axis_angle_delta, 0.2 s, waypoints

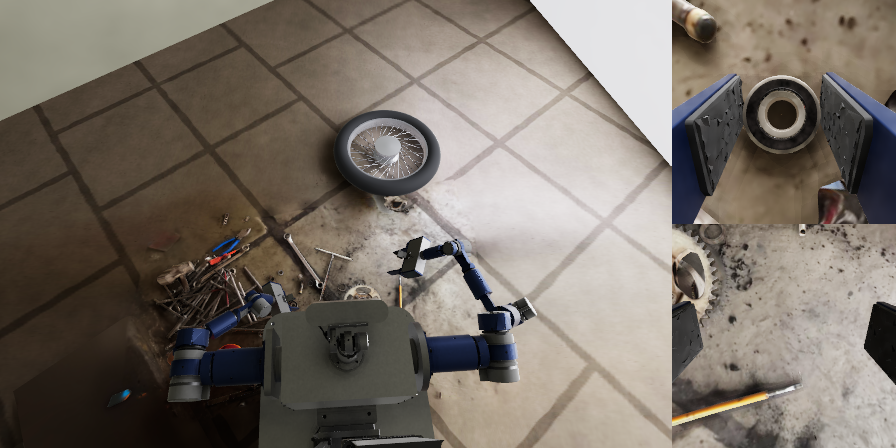R 451 -249 175, 20 50 -84, 93 -38 0, 86. L 346 189 20, 16 -42 -89, -94 -35 0, 39. Camera -140 31 1600, 49 -3 -87, -6 -100 0

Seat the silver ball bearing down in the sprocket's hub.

right position: 0.0 0.0 0.0; rotation: -0.17 -0.25 -0.95 0.1
left position: -0.4 -6.2 6.7; rotation: -0.27 0.00 -0.96 8.6; gripper: 0.0
